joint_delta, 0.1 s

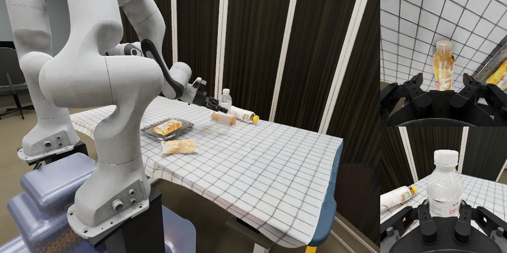R joints 64 31 -46 -130 -75 132 102, 564 -253 130, 47 -80 -36, -86 -51 0, 52. L joints -9 5 9 -140 -9 126 -58, 397 230 106, -32 -12 -94, 35 -94 0, 85. Camera -227 -675 411, 72 58 -39, 63 -78 0

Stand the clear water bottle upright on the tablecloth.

R496514498500496496517486 L495500503500499499499499
